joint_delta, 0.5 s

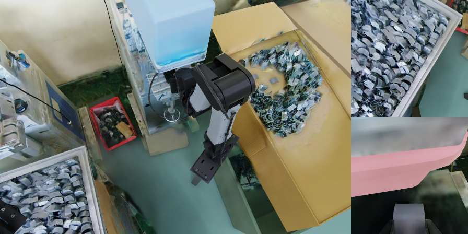R joints -24 99 14 56 15 8, 303 -411 24, 67 -58 -47, -65 -76 0, 21. L joints 12 77 97 -85 5 11, 270 271 296, 44 0 -90, 1 -100 0, 98. Camera 0 22 808, 23 -32 -92, -79 -61 1

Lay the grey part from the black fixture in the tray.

R610397427490550507493
